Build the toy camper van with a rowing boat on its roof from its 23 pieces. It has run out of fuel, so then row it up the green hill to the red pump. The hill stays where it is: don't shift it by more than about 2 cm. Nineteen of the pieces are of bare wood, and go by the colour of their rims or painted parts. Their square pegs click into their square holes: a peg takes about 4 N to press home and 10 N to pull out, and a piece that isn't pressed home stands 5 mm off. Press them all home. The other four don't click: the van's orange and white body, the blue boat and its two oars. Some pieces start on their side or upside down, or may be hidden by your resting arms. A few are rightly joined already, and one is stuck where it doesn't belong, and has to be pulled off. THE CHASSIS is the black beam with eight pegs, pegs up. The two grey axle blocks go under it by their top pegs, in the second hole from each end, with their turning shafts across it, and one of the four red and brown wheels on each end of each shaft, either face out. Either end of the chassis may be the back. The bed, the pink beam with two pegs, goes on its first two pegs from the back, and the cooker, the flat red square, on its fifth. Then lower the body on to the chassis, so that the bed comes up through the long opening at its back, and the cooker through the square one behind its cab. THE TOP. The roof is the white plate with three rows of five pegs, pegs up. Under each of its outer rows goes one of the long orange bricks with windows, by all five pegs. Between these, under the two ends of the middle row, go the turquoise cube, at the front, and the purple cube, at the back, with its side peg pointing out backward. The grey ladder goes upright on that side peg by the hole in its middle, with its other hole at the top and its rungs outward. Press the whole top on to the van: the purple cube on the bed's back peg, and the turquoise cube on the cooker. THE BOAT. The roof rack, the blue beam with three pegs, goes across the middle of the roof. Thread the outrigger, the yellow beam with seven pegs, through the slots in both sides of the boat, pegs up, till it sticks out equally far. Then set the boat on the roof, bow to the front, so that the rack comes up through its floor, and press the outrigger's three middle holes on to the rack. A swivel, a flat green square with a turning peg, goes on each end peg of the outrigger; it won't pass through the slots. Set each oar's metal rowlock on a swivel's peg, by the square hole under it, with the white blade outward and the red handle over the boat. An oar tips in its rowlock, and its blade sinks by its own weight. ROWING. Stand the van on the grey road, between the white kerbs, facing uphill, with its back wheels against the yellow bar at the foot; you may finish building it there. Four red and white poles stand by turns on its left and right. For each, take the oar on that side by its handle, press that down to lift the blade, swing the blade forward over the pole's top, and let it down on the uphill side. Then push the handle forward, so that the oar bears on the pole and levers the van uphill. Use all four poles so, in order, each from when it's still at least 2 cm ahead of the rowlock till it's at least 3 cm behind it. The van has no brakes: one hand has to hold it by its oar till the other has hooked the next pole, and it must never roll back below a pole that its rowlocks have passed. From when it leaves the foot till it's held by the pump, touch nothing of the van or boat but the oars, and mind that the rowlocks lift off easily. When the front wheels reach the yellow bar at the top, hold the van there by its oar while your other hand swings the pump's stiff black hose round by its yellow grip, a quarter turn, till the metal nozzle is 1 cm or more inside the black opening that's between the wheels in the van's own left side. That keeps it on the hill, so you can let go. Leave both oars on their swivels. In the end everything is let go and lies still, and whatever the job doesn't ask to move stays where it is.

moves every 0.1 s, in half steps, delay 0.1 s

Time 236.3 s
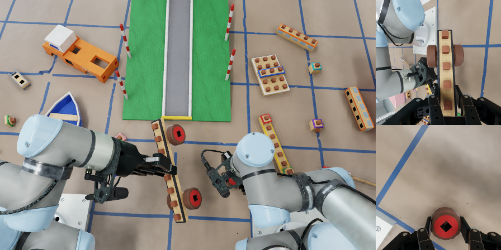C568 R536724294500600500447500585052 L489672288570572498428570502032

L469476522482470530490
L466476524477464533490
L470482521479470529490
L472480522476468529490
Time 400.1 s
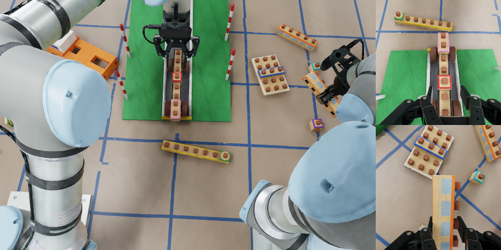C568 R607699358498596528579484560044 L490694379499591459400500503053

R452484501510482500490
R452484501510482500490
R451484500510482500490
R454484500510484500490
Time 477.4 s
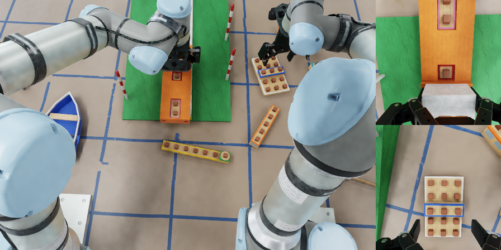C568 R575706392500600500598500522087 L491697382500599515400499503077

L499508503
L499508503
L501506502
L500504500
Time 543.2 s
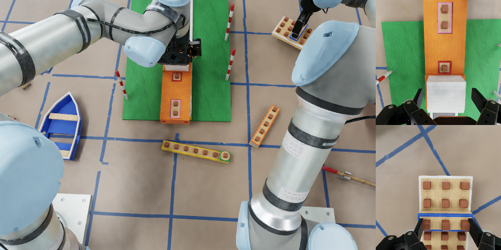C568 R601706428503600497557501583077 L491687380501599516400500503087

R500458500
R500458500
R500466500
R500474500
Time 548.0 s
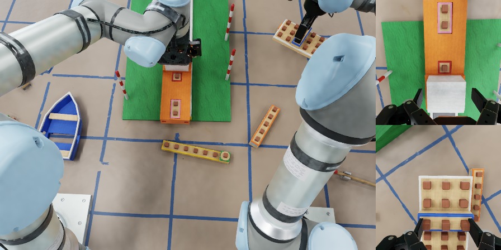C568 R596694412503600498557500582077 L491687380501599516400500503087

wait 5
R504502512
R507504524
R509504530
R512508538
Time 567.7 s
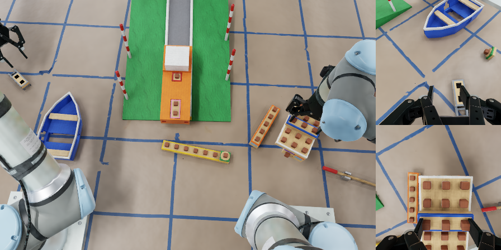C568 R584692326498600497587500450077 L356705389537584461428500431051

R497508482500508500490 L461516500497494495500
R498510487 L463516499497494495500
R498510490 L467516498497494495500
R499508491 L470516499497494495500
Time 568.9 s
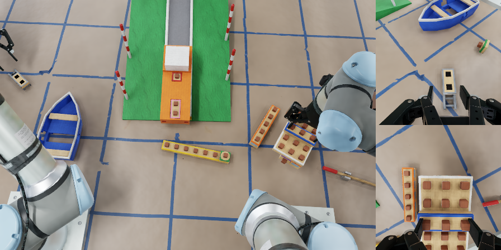C568 R583695322498600497584500446077 L346709389543581460432501427051

L492510498
L492510498
L493510497
L493510497500498500500
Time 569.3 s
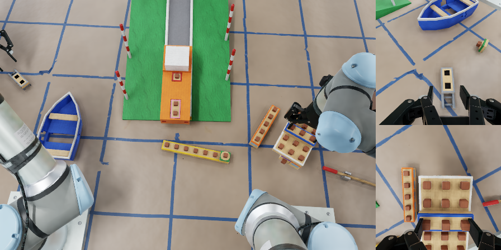C568 R583695322498600497584500446077 L345710389544580460432500427051

L493508497
L495510496
L496510498
L496510498
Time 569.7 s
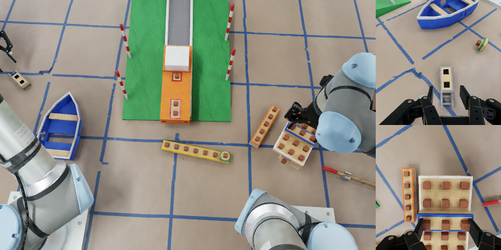C568 R583695322498600497584500446077 L344711389544580460432500426051

L496510498
L496510498
L496510498
L495510496
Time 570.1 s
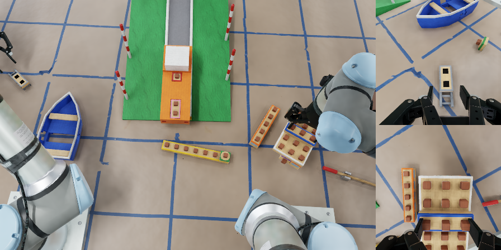C568 R583695322498600497584500446077 L344712389544581460433500426051

L498508497
L498506497
L499506498
L499504498
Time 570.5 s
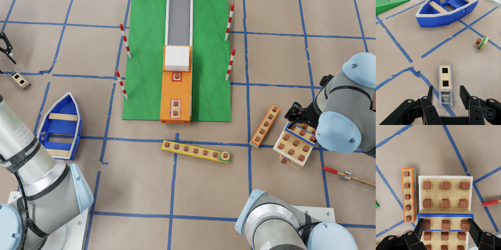C568 R583695322498600497584500446077 L343712388544580460433500426051

L499504498
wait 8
R491502508
R484504519
R482504523
R477504530
R474504533
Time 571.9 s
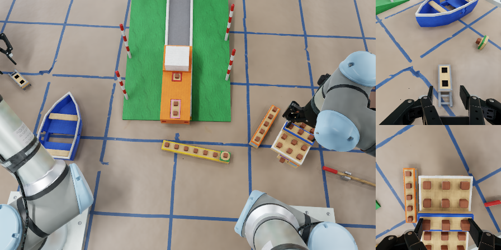C568 R582695323498600497584500446077 L343713388544580460433500426051

R472504537
R470504538
R470508538
R470510538
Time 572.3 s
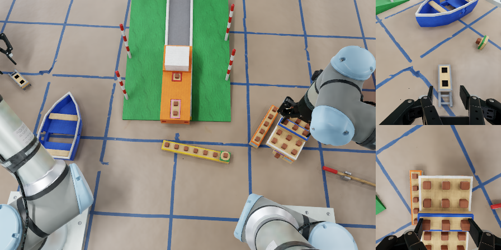C568 R578696327498600497584500446077 L343713388544580460433500426051

R470512538
R474512535
R477510530
R481514525498500501490
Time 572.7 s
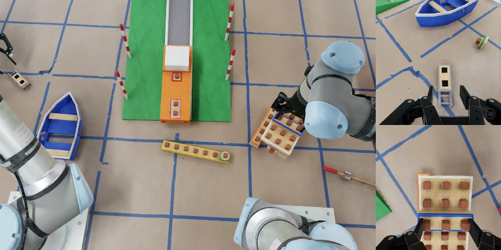C568 R575698331498600497584500446077 L343713388544580460433500426051

R485516520
R489520515
R490520514
R491518511
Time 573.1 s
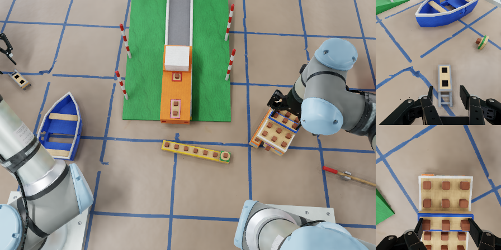C568 R573700334498600496584500446077 L343713388544580460433500426051

R494518509
R496518505
R497520502
R497518499
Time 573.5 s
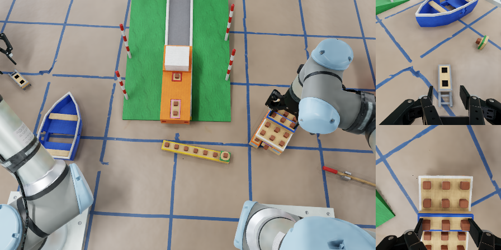C568 R572702335498600496584500446077 L343713388544580460433500426051

R497518499
R499516498
R499514498
R499512498
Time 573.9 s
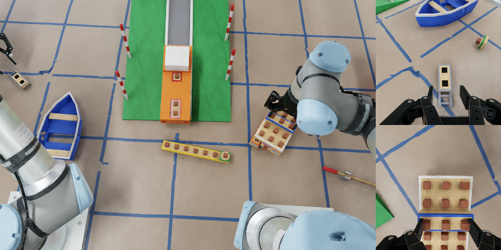C568 R572704335498600496584500446077 L343713388544580460433500426051

R500512500
R500510500
R500510500
R500510500
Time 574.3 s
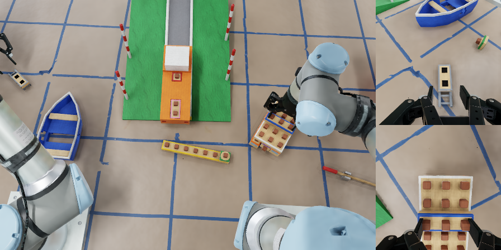C568 R572705335498600496584500446077 L343713388544580460433500426051

R499510498
R499510498
R499510498
R499510498
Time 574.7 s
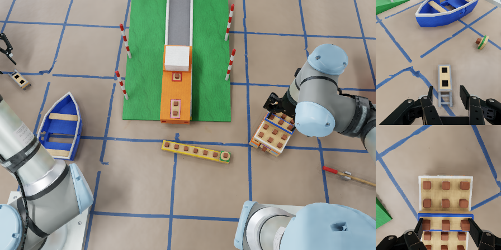C568 R572706335498600496584500446077 L343713388544580460433500426051

R500510500
R500510500
R500508500
R500506500
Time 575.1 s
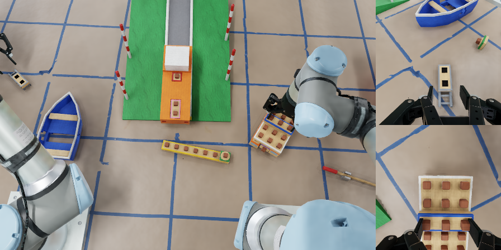C568 R572707335498600496584500446077 L343713388544580460433500426051

R499504498
R499504498
hold
hold
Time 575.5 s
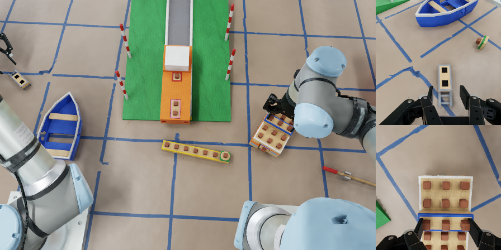C568 R572708335498600496584500446077 L343713388544580460433500426051

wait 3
R498500501
R497502502
R498502504
R498504504
R498504504
R499506503
R498506501
R498506501
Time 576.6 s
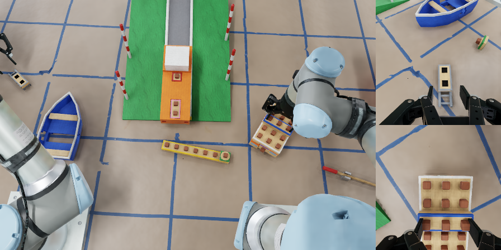C568 R572708335498600496584500446077 L343713388544580460433500426051

R500506500
R500508500
R500508500
R500508500
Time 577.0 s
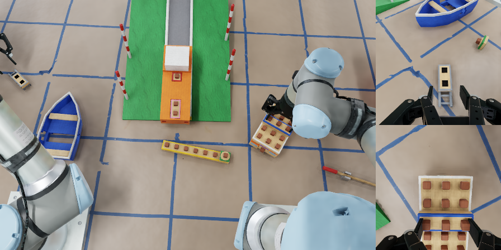C568 R572709335498600496584500446077 L343713388544580460433500426051

R500506500
hold
hold
hold
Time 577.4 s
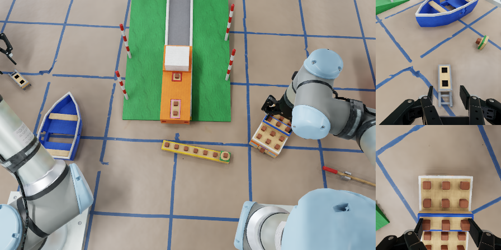C568 R572710335498600496584500446077 L343713388544580460433500426051

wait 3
R500502500
R500504500
R500506500
R500508500
R500508500
R499508498
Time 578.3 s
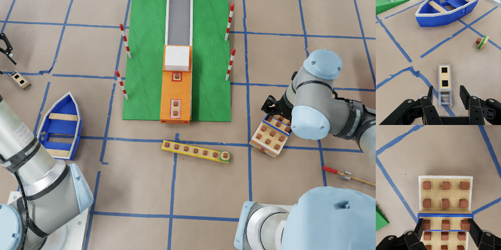C568 R572711335498600496584500446077 L343713388544580460433500426051

R499508498
R498508497
R497510495
R498508494
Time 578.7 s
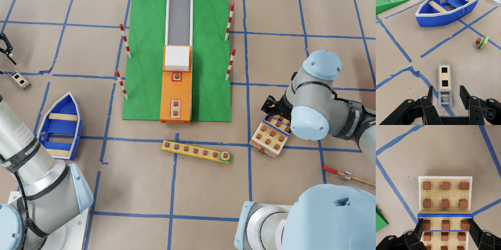C568 R572711336498600497584500446077 L343713388544580460433500426051

R498508494
R499506496
R501504497
R499504496
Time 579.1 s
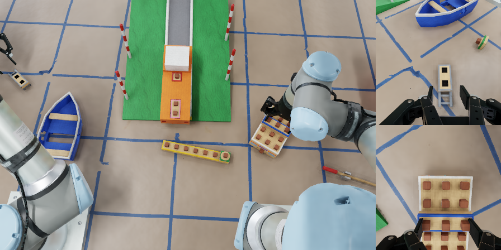C568 R572712335498600497584500446077 L343713388544580460433500426051

R499504496
R499504496
R499502496
R499502496
R499502496
R499502496
R499502496
R499502496
R499502496
R499504496
R499504496
R499504496
R499504496
R499504496
R499504496
R499504496
R499504496
R499504496
R499504496
R499504496
R499504496
R499504496
R499504496
R499504496
R499504496 L505508497
R499504496 L509514492499498498500
R499504496 L512520489
R499504496 L514524488
R499504496 L512520489
R499504496 L510520490
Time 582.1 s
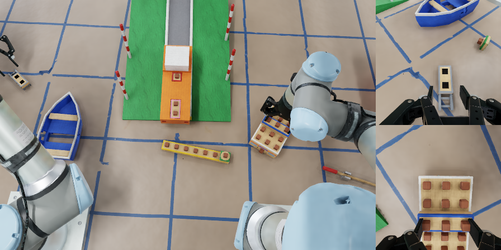C568 R572712336498600497584500446077 L344715387545580460433500426051

R499504496 L510518490
R499504496 L510518490
R499504496 L510516490
R499504496 L509516492
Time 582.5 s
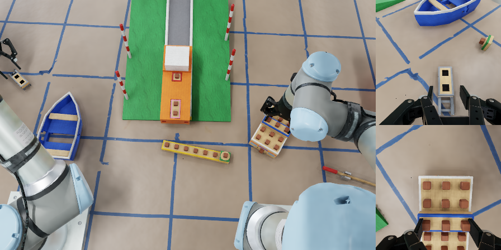C568 R572712336498600497584500446077 L346717386545580460433500426051

R499504496 L510514493
R499504496 L508514494
R499504496 L508512494
R499504496 L507512495
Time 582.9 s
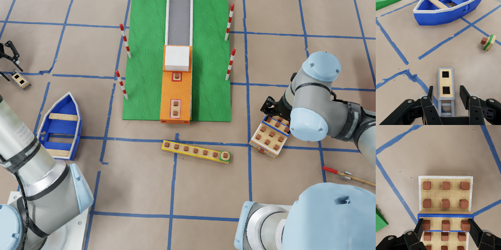C568 R572712336498600497584500446077 L347719385545580460433500426051

R499504496 L507510495
R499504496 L505508497
R499504496 L504508495
R499504496 L504508495
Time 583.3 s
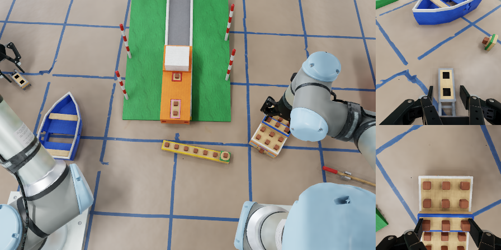C568 R572712336498600497584500446078 L347720384545580460433500426051

R499504496 L504508495
R499504496 L503506498
R499504496 L503506498
R499504496 L503506498
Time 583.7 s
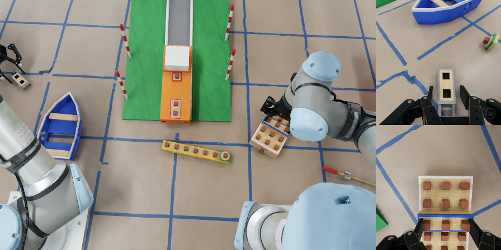C568 R572712336498600497584500446078 L348721384545580460433500426051

R499504496 L503506498
R499504496 L505506497
R499504496 L505506497
R499504496 L505508497
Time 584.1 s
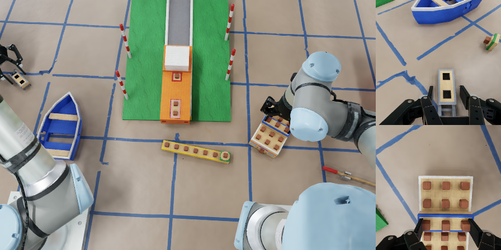C568 R572712336498600497584500446078 L348722383545580460433500426051

R499504496 L503506498
R499504496 L502504499500500500460
R499504496 L502502499500500500460
R499504496 L500502500500500500460
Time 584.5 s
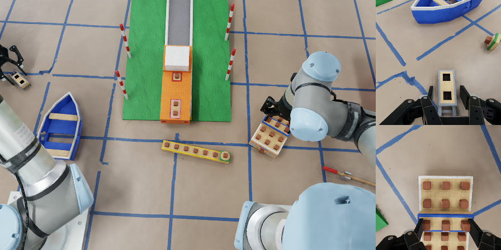C568 R572712336498600497584500446078 L349723383545580460433500426051

R499504496
R499504496 L500500500500500500460
R499504496 L500500500500500500468
R499504496 L500500500500500500468
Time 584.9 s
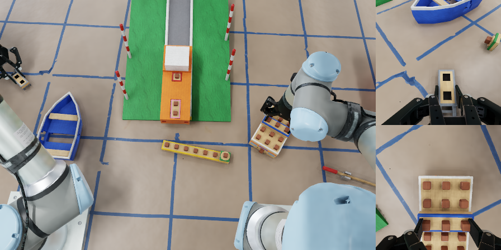C568 R572712336498600497584500446078 L349723383545580460433500426032

R499504496 L500500500500500500468
R499504496
R499504496
R499504496
R499504496
R499504496
R499504496
R499504496
R499504496
R499504496
R499504496
R499504496
R499504496
R499504496
R499504496
R499504496
R499504496
R499504496
R499504496 L500488500
R499504496 L500476500
R499504496 L500468500
R499504496 L501468502505494507490
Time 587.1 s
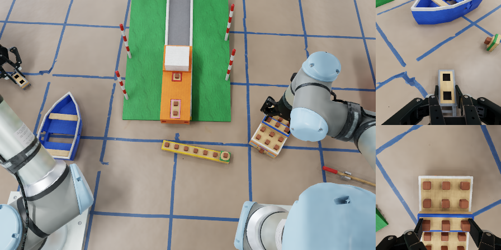C568 R572712336498600497584500446078 L349722383545580460433500426032

R499504496 L502472503510488510490
R499504496 L506476505515476519490
R499504496 L508480509520468525490
R499504496 L510480510522462531490
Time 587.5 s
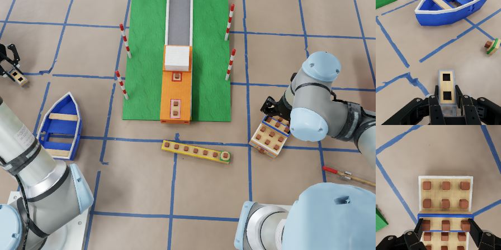C568 R572712336498600497584500446078 L349718383543583464436500423032

R499504496 L510482510524456534490
R499504496 L511482512525454539490
R499504496 L511484512523452540490
R499504496 L511484512520452542490
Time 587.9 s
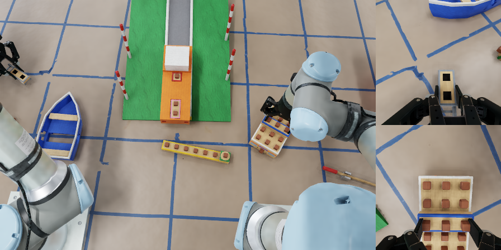C568 R572712336498600497584500446078 L350716385536591479451500413032

R499504496 L514484512518452543490
R499504496 L512486511516452545490
R499504496 L512486511515452546490
R499504496 L512486511513452547490
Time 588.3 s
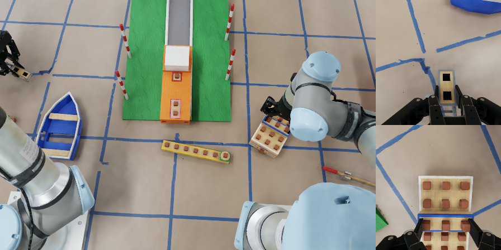C568 R572712336498600497584500446078 L352714386521597493469500405032

R499504496 L512486511511452548490
R499504496 L511486509509452548490
R499504496 L511486509506452547490
R499504496 L511486509504452548490
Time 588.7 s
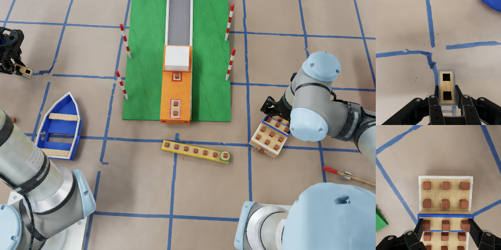C568 R572712336498600497584500446078 L353713388502600499488500401032

R499504496 L511486509501450548490
R499504496 L511486509497450548490
R499504496 L511486509497450548490
R499504496 L511488509493452549490
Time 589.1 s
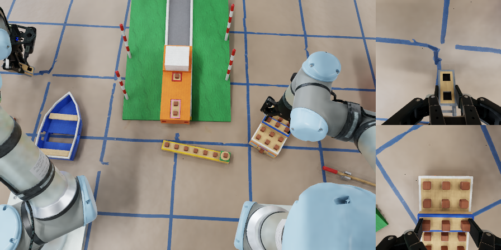C568 R572712336498600497584500446078 L355711388483598498509500400031

R499504496 L512490511491452547490
R499504496 L514490510489452547490
R499504496 L514490510486452546490
R499504496 L514492510485454545490
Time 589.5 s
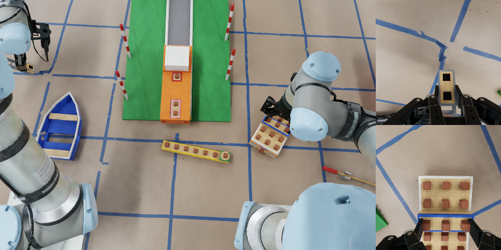C568 R572712336498600497584500446078 L356710390465593489529500404031

R499504496 L513492508483456541490
R499504496 L512494506485464535490
R499504496 L511494505485468530490
R499504496 L511494505485470527490
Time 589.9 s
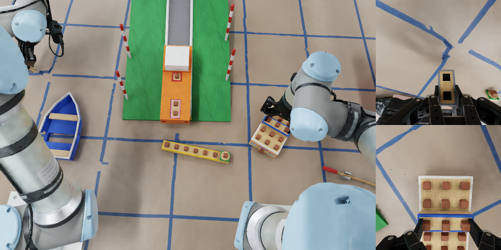C568 R572712336498600497584500446078 L358709390453585476546500411031

R499504496 L511496505484472526490
R499504496 L508498504488476521490
R499504496 L508498504487478519490
R499504496 L508498504487480516490
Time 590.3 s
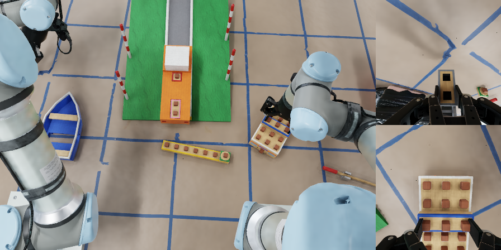C568 R572712336498600497584500446078 L359708391448578465556500417031

R499504496 L508500504487480516490
R499504496 L507500503487480516490
R499504496 L507500503488482514490
R499504496 L505500504488482514490
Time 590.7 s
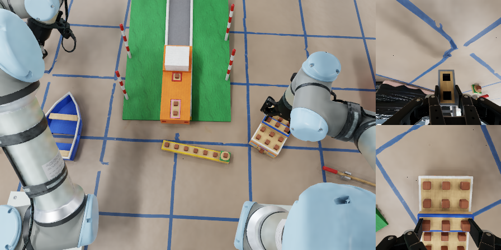C568 R572712336498600497584500446078 L360708391446572457563500422031

R499504496 L505502504488482514490
R499504496 L505502504488482514490
R499504496 L507504503488482514490
R499504496 L506504501488486511490
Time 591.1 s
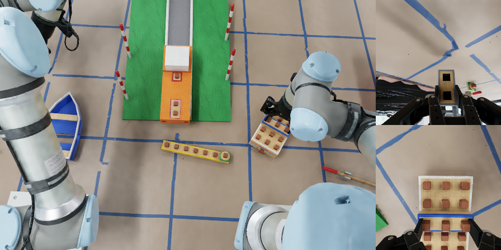C568 R572712336498600497584500446078 L361707392446567449569500427031

R499504496 L506506501491488508490
R499504496 L504508502493490507490
R499504496 L504508502493492507490
R499504496 L501508502495494503490
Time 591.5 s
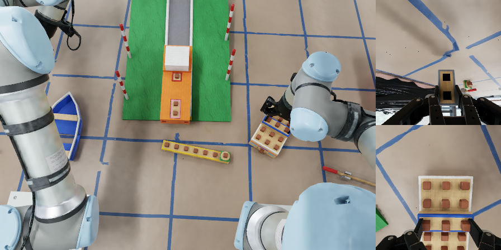C568 R572712336498600497584500446078 L361708392446563444573500431031

R499504496 L501506502497496502490
R499504496 L500504500
R499504496
R499504496
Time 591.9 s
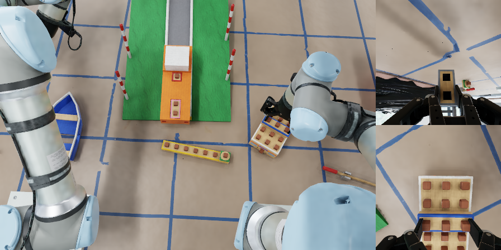C568 R572712336498600497584500446078 L362708392446561442574500433031

R499504496
R499504496
R499504496
R499504496
R499504496
R499504496
R499504496
R499504496
R499504496 L500506500
R499504496 L500512500
R499504496 L500516500
R499504496 L500520500
R499504496 L500520500
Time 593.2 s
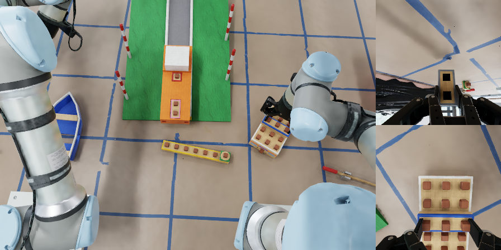C568 R572712336498600497584500446078 L362710392447561441574500433031

R499504496 L500520500
R499504496 L500518500
R499504496 L500516500
R499504496 L500514500
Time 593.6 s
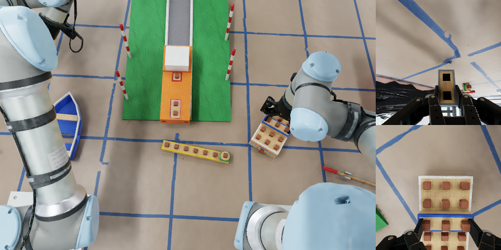C568 R572712336498600497584500446078 L362712392447561441574500433031

R499504496 L500512500
R499504496 L502512499
R499504496 L501512497
R499504496 L501510497
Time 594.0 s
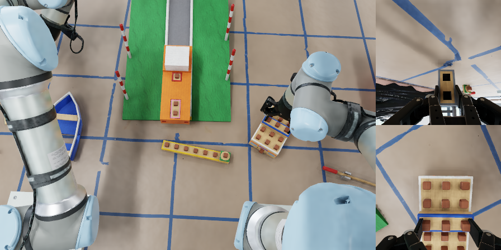C568 R572712336498600497584500446078 L362713392447561441574500433031

R499504496 L502510499
R499504496 L500508500
R499504496 L500508500
R499504496 L500508500
